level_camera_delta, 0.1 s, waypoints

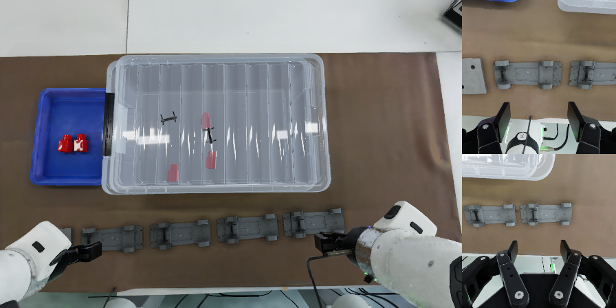R 242 594 -105, 0 100 -1, 100 0 5, 69. L -362 636 -140, 0 100 0, 100 0 8, 69. Camera 858, 0 99 14, 100 0 0

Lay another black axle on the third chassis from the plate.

R507502495502497501501 L500501499500501500501
